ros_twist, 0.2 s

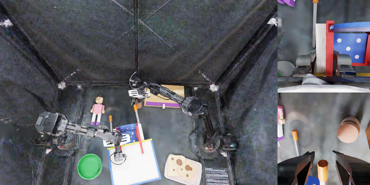R 235 16 125, -21 35 -91, 19 -90 -39, 31. L -12 115 123, 15 6 -99, 23 -97 -3, 28. Camera -231 -23 1260, 43 1 -90, 2 -100 0

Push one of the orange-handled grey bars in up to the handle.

right_twist: {linear: {x: 0.008, y: 0.001, z: 0.004}, angular: {x: 0.00, y: 0.05, z: 0.01}}
right_gripper: {position: 0.002}
left_twist: {linear: {x: 0.000, y: 0.000, z: 0.000}, angular: {x: 0.00, y: 0.00, z: 0.00}}
left_gripper: {position: 0.000}
